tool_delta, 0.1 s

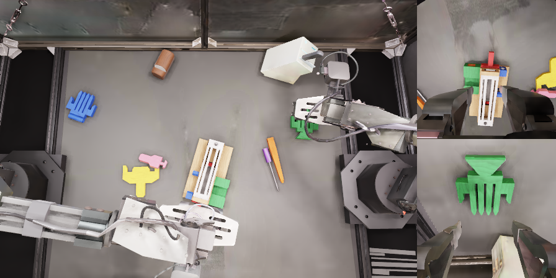R 292 712 212, 2 93 37, -100 0 7, 66. L -6 613 -54, 1 100 4, -98 1 20, 35. Camera 769, 2 98 18, 100 -2 0

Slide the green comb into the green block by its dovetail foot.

R498498502501500501501 L500500500500500500501
